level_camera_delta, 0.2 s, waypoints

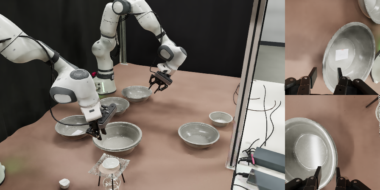R -189 706 1058, 14 96 25, -47 29 -84, 31. L 69 778 1722, -55 83 12, -81 -56 16, 45. Camera 860, 0 43 90, 100 0 0

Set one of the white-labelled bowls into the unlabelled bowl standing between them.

L484532500499500499499
